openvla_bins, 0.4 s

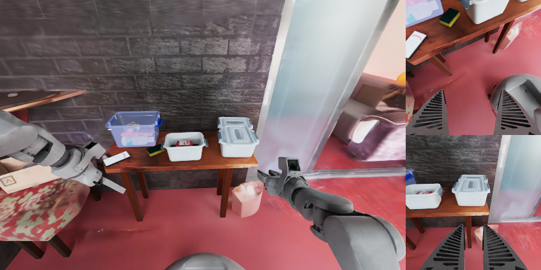R 255 156 672, -2 -3 100, 100 0 2, 40. L -379 208 679, 17 57 80, 90 24 -36, 119. Base. Camera 703, 1 -84 -54

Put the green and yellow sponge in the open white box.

128 128 128 128 128 128 83 128 128 128 128 128 128 253 144 127 128
